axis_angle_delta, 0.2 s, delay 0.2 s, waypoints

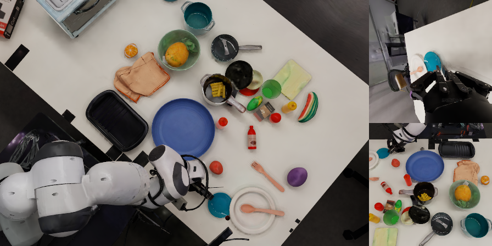R 391 -449 27, 0 -71 -70, 0 70 -71, 15. Camera 415 -299 1410, 9 8 -99, 66 -75 0

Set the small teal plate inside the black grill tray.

position: 0.2 -0.4 -1.4; rotation: 0.94 -0.07 0.32 0.5
